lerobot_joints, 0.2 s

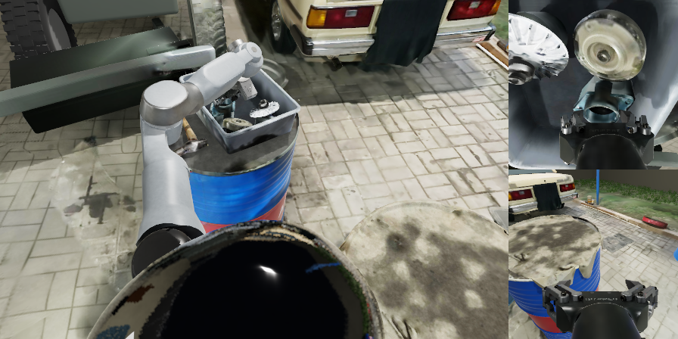R joints -143 49 112 120 55 -31 -49, 297 -474 168, 77 30 -57, 36 -93 -1, 102. L joints 142 18 -91 -46 22 -17 72, 442 848 101, 0 50 -87, -100 0 0, 68. Camera -20 -39 866, 37 54 -75, 83 -56 0
{"right_j1.pos": -143.5, "right_j2.pos": 48.7, "right_j3.pos": 111.8, "right_j4.pos": 120.2, "right_j5.pos": 55.2, "right_j6.pos": -30.5, "right_j7.pos": -49.2, "right_grip.pos": 100, "left_j1.pos": 141.6, "left_j2.pos": 18.5, "left_j3.pos": -91.0, "left_j4.pos": -46.3, "left_j5.pos": 22.3, "left_j6.pos": -17.2, "left_j7.pos": 71.9, "left_grip.pos": 67}

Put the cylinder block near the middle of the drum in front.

{"right_j1.pos": -143.5, "right_j2.pos": 48.7, "right_j3.pos": 111.8, "right_j4.pos": 120.2, "right_j5.pos": 55.2, "right_j6.pos": -30.5, "right_j7.pos": -49.2, "right_grip.pos": 100, "left_j1.pos": 140.5, "left_j2.pos": 18.2, "left_j3.pos": -91.1, "left_j4.pos": -46.7, "left_j5.pos": 22.7, "left_j6.pos": -17.5, "left_j7.pos": 72.7, "left_grip.pos": 27}
